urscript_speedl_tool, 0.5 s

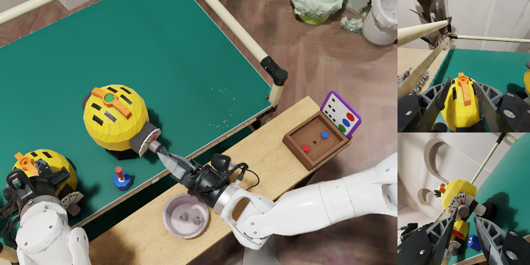R -78 849 355, -81 -2 59, 29 86 42, 40. L -368 819 298, -49 52 71, 81 -5 59, 44. Camera 964, 0 90 43, 100 0 0

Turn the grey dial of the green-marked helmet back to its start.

speedl(in_tool([0.000, -0.002, 0.032, 0.01, 0.00, 0.01]), a=5) # right
rq_move(255) # right
speedl(in_tool([0.000, 0.000, 0.000, 0.00, 0.00, 0.00]), a=5) # left
rq_move(123) # left
